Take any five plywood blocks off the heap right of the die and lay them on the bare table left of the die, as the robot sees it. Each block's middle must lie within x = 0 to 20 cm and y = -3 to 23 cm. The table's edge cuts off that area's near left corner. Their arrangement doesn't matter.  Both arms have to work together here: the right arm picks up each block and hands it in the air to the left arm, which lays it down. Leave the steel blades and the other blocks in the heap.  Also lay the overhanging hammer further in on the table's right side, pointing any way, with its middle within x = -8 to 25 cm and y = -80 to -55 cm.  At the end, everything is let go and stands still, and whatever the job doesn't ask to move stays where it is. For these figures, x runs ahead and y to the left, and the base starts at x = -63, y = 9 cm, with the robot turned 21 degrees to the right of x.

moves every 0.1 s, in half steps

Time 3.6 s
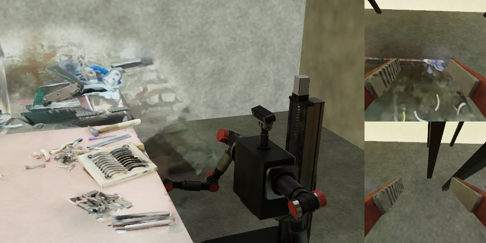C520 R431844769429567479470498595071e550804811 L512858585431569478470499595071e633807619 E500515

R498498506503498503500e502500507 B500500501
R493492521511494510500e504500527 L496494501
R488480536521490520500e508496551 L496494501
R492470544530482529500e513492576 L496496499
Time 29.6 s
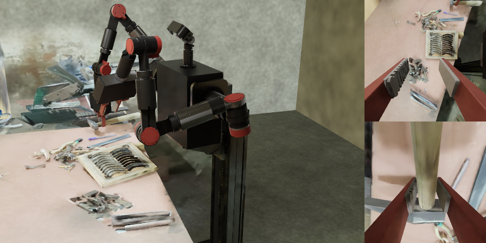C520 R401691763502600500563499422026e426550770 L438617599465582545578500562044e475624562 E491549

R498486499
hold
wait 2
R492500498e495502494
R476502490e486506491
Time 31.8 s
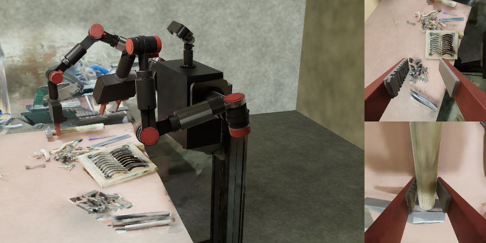C520 R350696744501600501541500409026e400576763 L438617599465582545579500562044e475624562 E491549

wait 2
R500506500
R500514500
R500516500
R502514501
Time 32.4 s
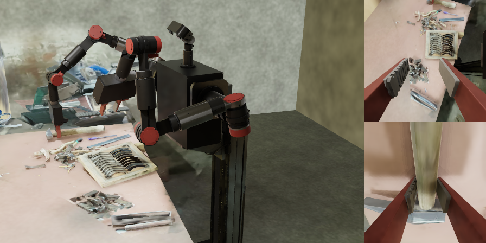C520 R350698743501600500541500409026e400577762 L438617599465582545579500562044e475624562 E491549

R500514500
R500516500
R500510500500502500515
R500502500500502500515
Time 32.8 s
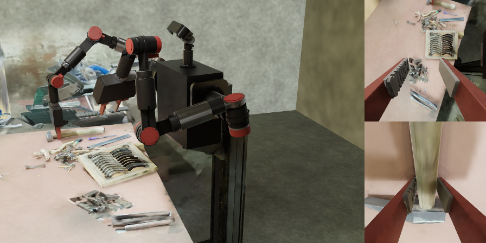C520 R350700743501600500541500409034e399578762 L438617599465582545579500562044e475624562 E491549

R500498500500500500511
hold
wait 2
R500456500
R500412500
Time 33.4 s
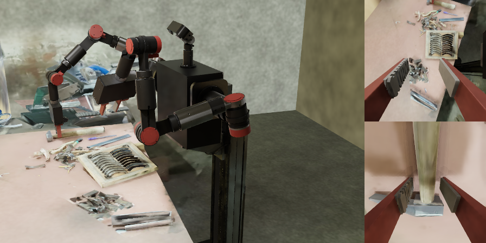C520 R350694744501600501541500409040e400576763 L438617599465582545579500562044e475624562 E491549

R498440499
R498484499
hold
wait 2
R506494447500482500500e500500473
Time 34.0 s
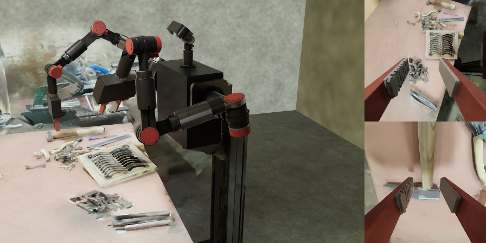C520 R349689742501600501543500410040e403573761 L438617599465582545579500562044e475624562 E491549

R531488332500446500500e506502414
R571490256500420500500e513508374
R574494305500436500500e517508396
R537498419500474500500e510504455
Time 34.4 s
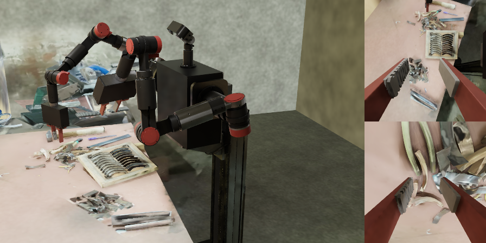C520 R361687702501600500578499437040e405574743 L438617599465582545578500562044e475624562 E491549

R506500487
hold
hold
hold
R498520512500496500481
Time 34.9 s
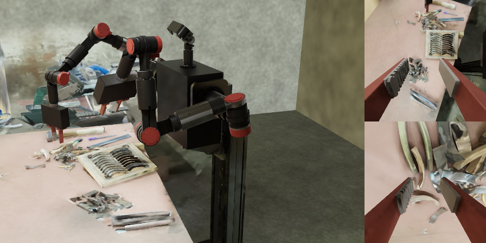C520 R361688701501600500579499438036e404575742 L438617598465582545578500562044e476624561 E491549

R495542523501492498481
R495554515501494498490
R499560504
R502536501
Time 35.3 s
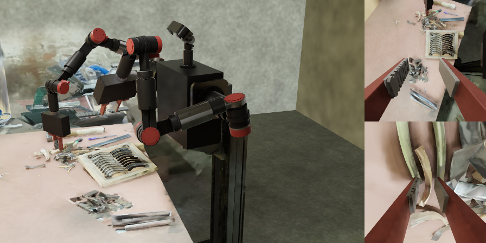C520 R360698704501600500581499441023e401580742 L438617599465582545578500562044e475624561 E491549

R502510501500500500477
R500500500500500500477
R503500499500500500487
R501498498500500500491
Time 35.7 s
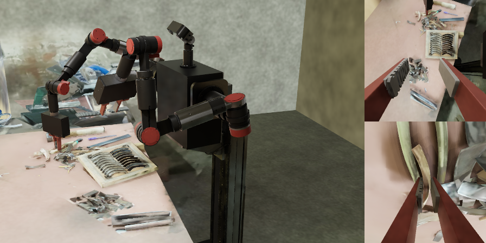C520 R360699705500600500581500441010e401580742 L438617599465582545578500562044e475624561 E491549

R500500500500500500491
R500500500500500500491
R500472500
R502444501
R500440500
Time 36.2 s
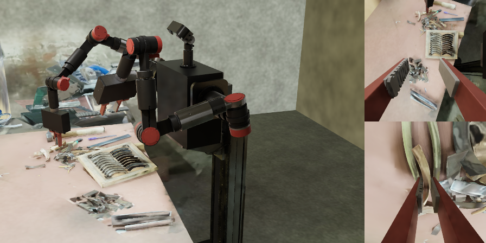C520 R361693705501600501581500441010e403577743 L438617599465582545578500562044e475624561 E491549

R498444499
R498468499
R498492499
hold
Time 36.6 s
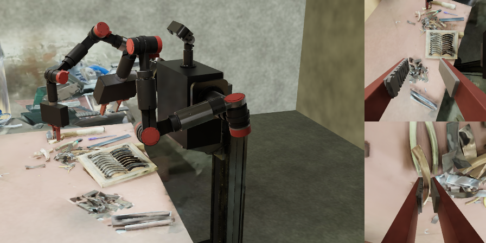C520 R360687705500600501581500441010e404574744 L438617599465582545578500562044e475624561 E491549

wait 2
R506496487500494500491e502500494
R527490454500474500491e506500481
R555480412501450498491e513500464
R579472380499432497491e520502448
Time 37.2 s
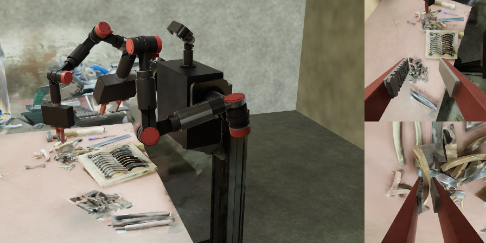C520 R367685695502600501591498458010e406574740 L438617599465582545578500562044e475624562 E491549

R603466364498418499491e527502439
R622462362500408500491e531504432
R636460366500406500491e536506430
R640460378499410502491e540506433
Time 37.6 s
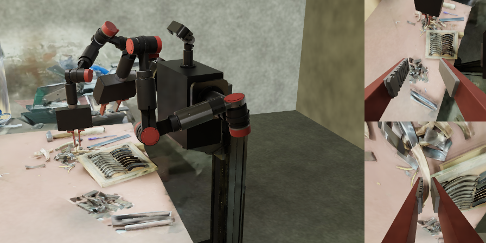C520 R396676662502600501594498534010e413575725 L438617599465582545578500562044e475624562 E491549

R631462400499418502491e541506442
R619466422498430499491e536506451
R592474447499448502491e530504463
R553484470499470502491e517502478
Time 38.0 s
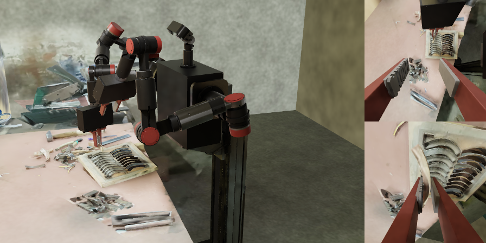C520 R417670648501600501570499571010e420576716 L438617599465582545578500562044e475624562 E491549

R518494489500490500491e506500494
hold
hold
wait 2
L494506505e501506498
